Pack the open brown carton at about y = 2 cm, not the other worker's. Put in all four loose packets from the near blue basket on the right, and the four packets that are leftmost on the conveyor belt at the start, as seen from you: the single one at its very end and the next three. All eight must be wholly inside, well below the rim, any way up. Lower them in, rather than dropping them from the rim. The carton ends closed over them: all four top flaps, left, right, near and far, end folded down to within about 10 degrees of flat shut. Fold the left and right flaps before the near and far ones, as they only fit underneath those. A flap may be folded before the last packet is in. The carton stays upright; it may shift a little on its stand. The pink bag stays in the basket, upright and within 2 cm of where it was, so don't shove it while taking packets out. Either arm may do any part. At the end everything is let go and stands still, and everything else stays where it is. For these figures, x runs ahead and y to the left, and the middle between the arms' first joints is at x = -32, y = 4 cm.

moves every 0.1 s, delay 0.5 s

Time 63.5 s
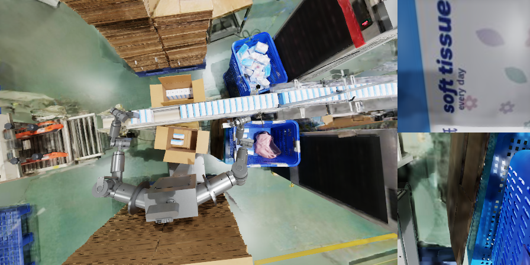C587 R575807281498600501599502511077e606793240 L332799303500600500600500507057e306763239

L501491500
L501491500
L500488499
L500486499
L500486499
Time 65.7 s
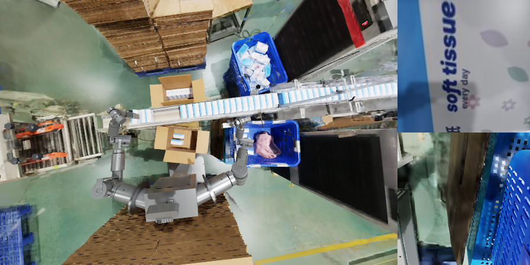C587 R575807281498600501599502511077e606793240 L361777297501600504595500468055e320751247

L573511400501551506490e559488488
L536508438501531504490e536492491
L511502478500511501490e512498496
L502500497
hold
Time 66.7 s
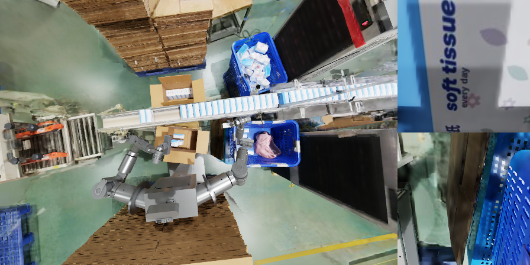C587 R575807281498600501599502511077e606793240 L432780238501600508490508401055e363747244

L514588526496496497490e490553481
L504606527e486559474
L491614522501500502490e486558469
L482607514503502504490e487550468
L478587506503504505490e489538473
L483553501502503504490e493522483
L493519499e497508493
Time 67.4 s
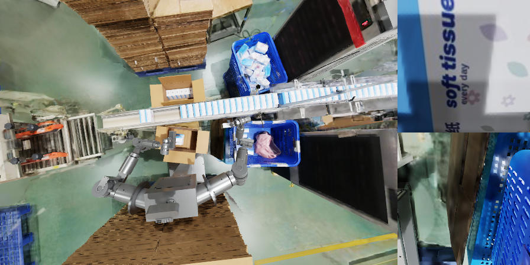C587 R575807281498600501599502511077e606793240 L439817251506600503494504400055e360764237

L499503500
hold
hold
hold
L500506500
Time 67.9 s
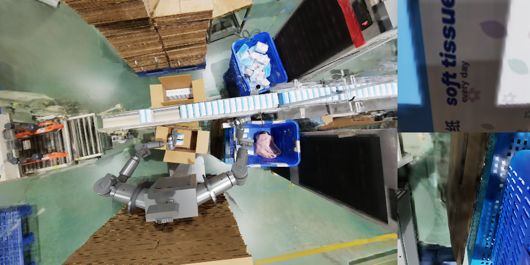C587 R575807281498600501599502511077e606793240 L432855255501600508490508401055e355783225

L500512500
L500514500
L500513500
L500512500
L500508500
L499503500500500500514
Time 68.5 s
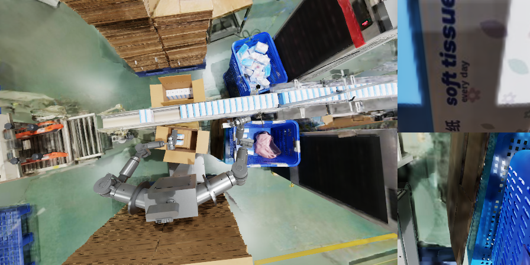C587 R575807281498600501599502511077e606793240 L432857255501600508490508401055e355784224

L499501500500500500510
hold
hold
hold
hold
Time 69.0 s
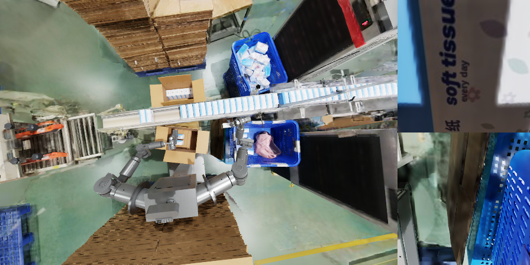C587 R575807281498600501599502511077e606793240 L432862255501600508490508401064e355785223

L500494500
L500488499
L500486499
L500486500
L501486500
L501486499
L500487499
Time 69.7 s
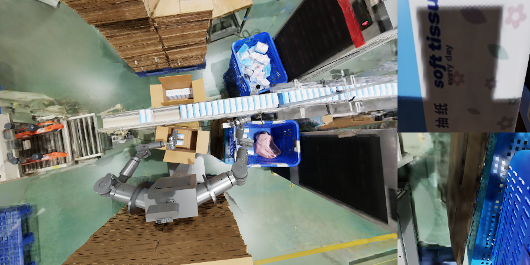C587 R575807281498600501599502511077e606793240 L432860255501600508490508401066e355785224

L500489500
L500494500
hold
hold
hold
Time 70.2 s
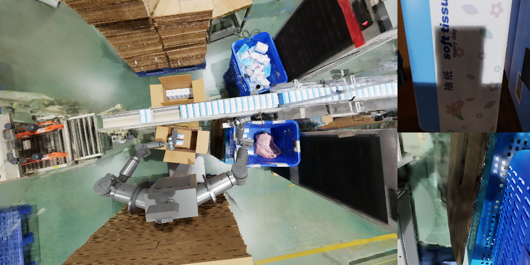C587 R575807281498600501599502511077e606793240 L432852254501600508490508401066e355783225

L498495500498499498500e495500502
L493482498494498493500e481500505
L486463497490497488500e465500508
L477444500489496483500e453499509
L468429503491497480500e444498508
L460420504494498480500e442496505
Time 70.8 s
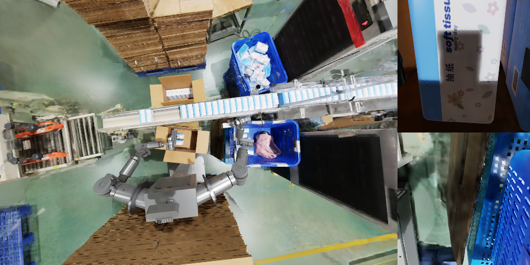C587 R575807281498600501599502511077e606793240 L431850254502600507491507401066e350782227

L455418503498499481500e444495501
L455426500502501483500e450495498
L461444498504501487500e461496496
L474468498504500493500e476497497
L491490500e492498499
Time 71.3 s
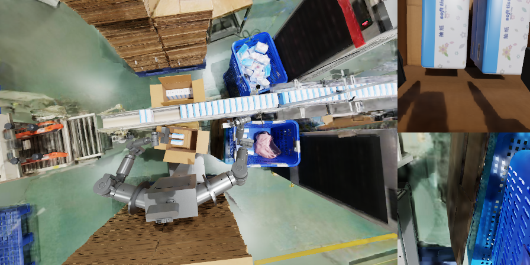C587 R575807281498600501599502511077e606793240 L417817253534593490495491401066e329782230

hold
hold
hold
hold
L499501500500501500500e497497501
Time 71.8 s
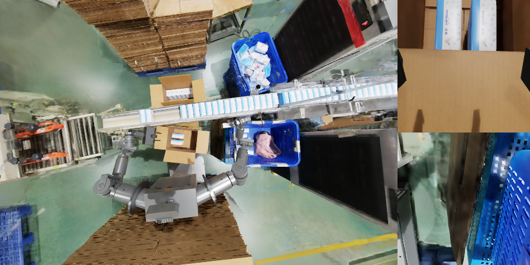C587 R575807281498600501599502511077e606793240 L401792252552585493492496400066e310780229

L497506502501503501500e486491503
L493514504503504502500e472483503
L486521506503504502500e460476501
L478528506502504502500e453472498
L471534506500503502500e450469494
L465537506e450468490
L461537506498497501500e452470485
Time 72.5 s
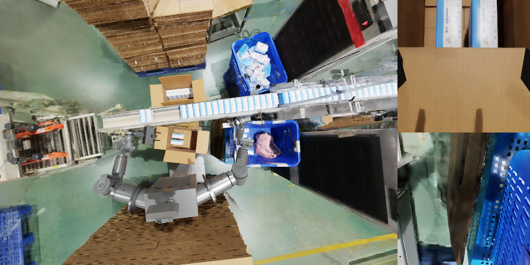C587 R575807281498600501599502511077e606793240 L400795253551586493488499401066e303775229

L459535504497495500500e457473482
L462529503498495499500e464478481
L469522503499495499500e473484484
L481513501499497499500e485491490
L492505500e494496496
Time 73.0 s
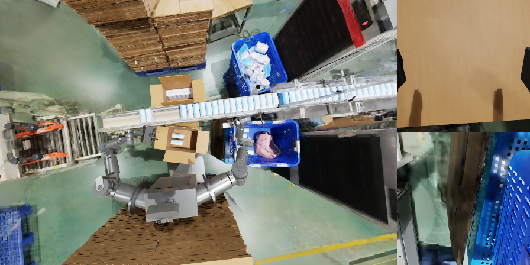C587 R575807281498600501599502511077e606793240 L383815256549586491486498401065e278760225

hold
hold
hold
hold
hold
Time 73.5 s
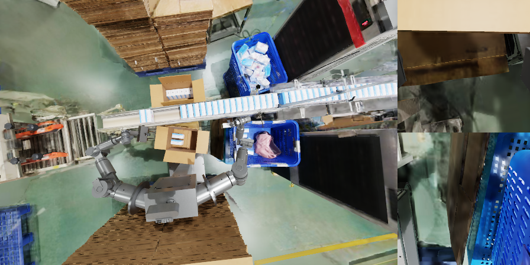C587 R575807281498600501599502511077e607792241 L373823257551586492491496400065e266753219

hold
R505496504501496499500e507495503
R520486513502485497500e527480510
R537475520503474496500e548464513
R550468519502471496500e559455508
R555470510499474497500e560454499
R548476503498480499500e551462491
R531485499499489500500e531477491
R513494499500497500500e512492495
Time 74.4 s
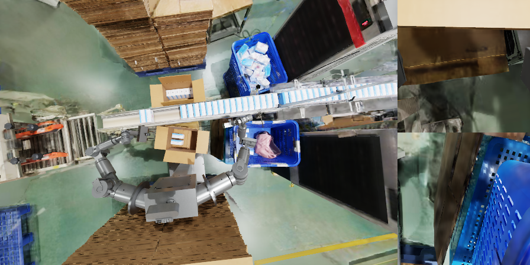C587 R583801286500600504594498534076e617785242 L372823257551585492492496400065e266753219

R503499500
hold
hold
hold
R502501499500498500500e503499498
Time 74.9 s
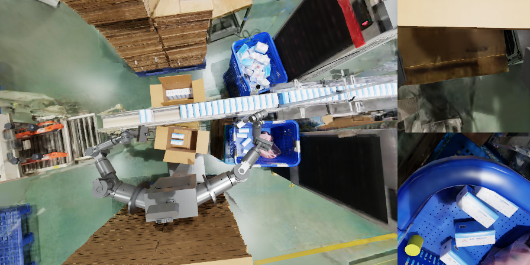C587 R603790288501600503579497562076e639768241 L372823257551585492492496400065e266753219

R509503496500494500500e513496490
R519504491501490499500e525491479
R526505484501486499500e535485469
R532505477500482500500e542478459
R534503471499479500500e545470451
R534501463498478500500e545461444
R533497457498478502500e541453437
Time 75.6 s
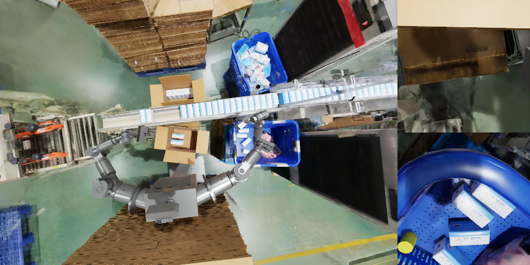C587 R606791287501600504572497569076e646764235 L372823257551585492492496400065e266753219

R528493453498479503500e536445433
R523489449497481503500e527439434
R518484449498483505500e518435435
R512481452499485506500e509434438
R507479458499488505500e500436446
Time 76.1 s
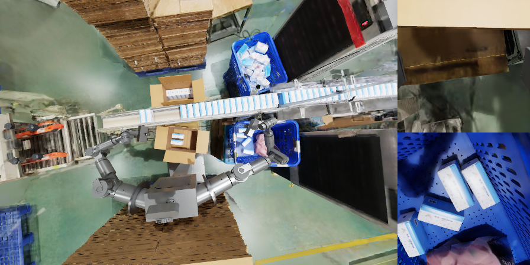C587 R622792269496600503537499593076e666747209 L372823257551585492492496400065e266753219

R503478465500491505500e493440453
R501479472502494504500e489447459
R500481479502496503500e487457467
R500486486501497502500e489469478
R501492492e493482487
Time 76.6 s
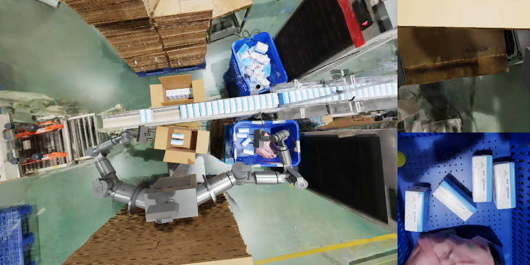C587 R628783244485599497504503600076e675715176 L372823257551585492492496400065e266753219

R500497497e497493494
hold
hold
hold
hold
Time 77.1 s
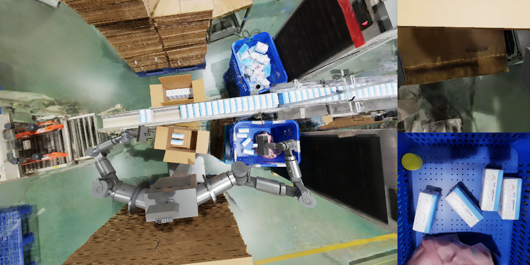C587 R628775234479598499496500600076e671694161 L372823257551585492492496400065e266753219

R501505505501499500500e501502502
R505518517502496500500e504503513
R510536529503493499500e507504528
R515555536504490498500e508508539
R520574534503486497500e508514547
R524590524502484495500e507522549
R528601510502482493500e505529545
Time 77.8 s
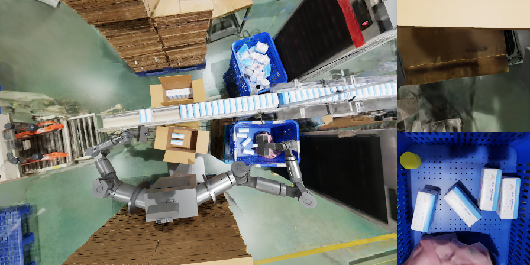C587 R629778237480598500493498600076e671694165 L372823257551585492492496400065e266753219

R530605492501480492500e503535539
R530601474499479492500e502538530
R528590461498480493500e500537521
R523574456497482495500e500532513
R517553460497486496500e499525506
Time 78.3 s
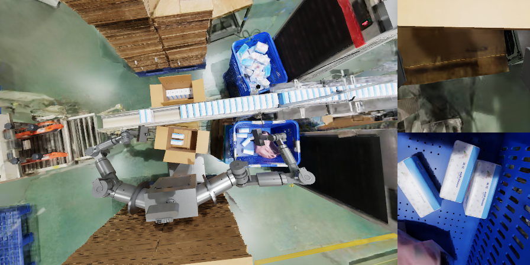C587 R642821255488599505465491593076e675703185 L372823257551585492492496400065e266753219

R509531473498492498500e500515502
R502511489499497500500e500505501
R500502498
hold
hold
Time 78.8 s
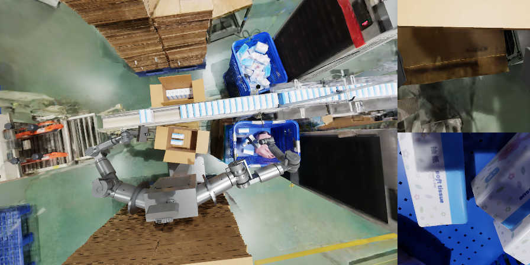C587 R656865237500600501434499575076e675719197 L372823257551585492492496400065e266753219

hold
R501505500
R503511501
R503514502
R502514502
R502513502
R502513501
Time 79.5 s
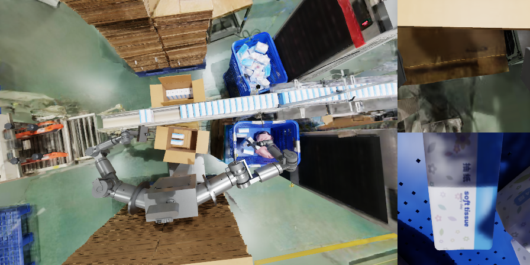C587 R657868235500600500432500573076e675723197 L372823257551585492492496400065e266753219

R501513500
R500513500
R499514500
R499514500
R499514500
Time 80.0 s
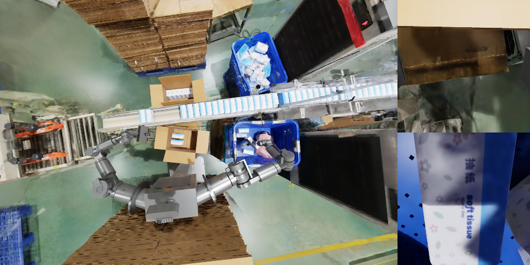C587 R659876236500600500432500573076e675730197 L372823257551585492492496400065e266753219

R499514499
R500514499
R500507500500500500470
R499501500500500500470
R500500500500500500491
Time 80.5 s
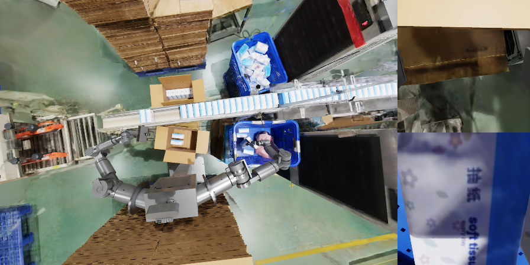C587 R659883236500600500432500573076e674737197 L372823257551585492492496400065e266753219

R500500500500500500492
R500500500500500500492
R500494500
R500488500
R501487500
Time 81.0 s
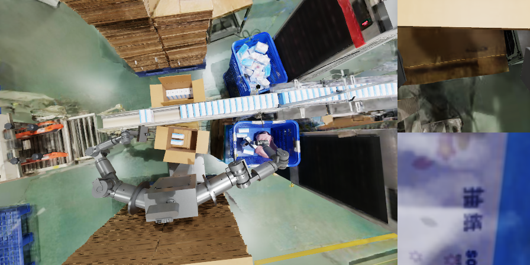C587 R659886236500600500432500573055e673740197 L372823257551585492492496400065e266753219

R501487500
R501486500
R501486500
R500486500
R500487501
R501487501
R501486500
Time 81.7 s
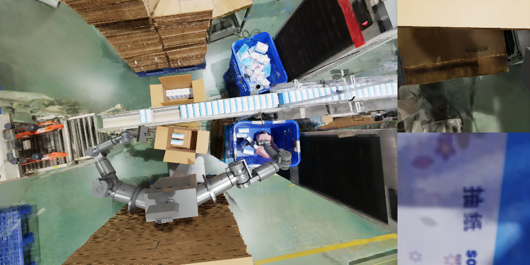C587 R659880236500600500432500573055e674734197 L372823257551585492492496400065e266753219

R501486500
R501487500
R500487500
R500486500
R501486500e499483506
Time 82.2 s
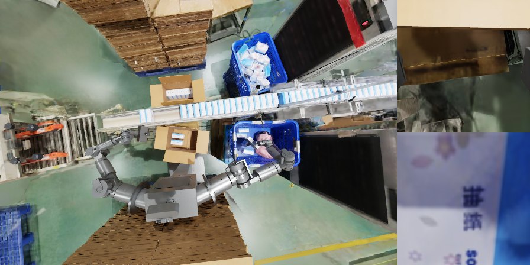C587 R659872236500600500432500573055e675727197 L372823257551585492492496400065e266753219

R501487500e499483506
R501493498
hold
hold
hold
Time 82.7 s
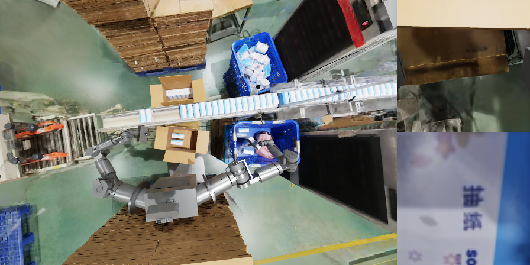C587 R659865236500600501432499573055e675720198 L372823257551585492492496400065e266753219

R499494504500502500490e500496500
R496475515501508501490e499482501
R491452527501514503490e497465501
R485432533501519504490e494451500
R477417533501522504490e490440496
R469408527501522505490e485435491
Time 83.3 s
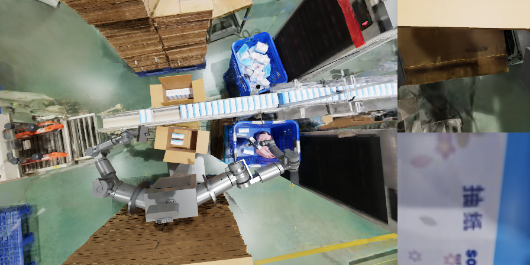C587 R659862236500600500433500574055e674712199 L372823257551585492492496400065e266753219

R463405519500521506490e480434486
R460409508498519505490e476437483
R460420498497517504490e474444481
R464435491496514504490e475455480
R472452489497509503490e480467483
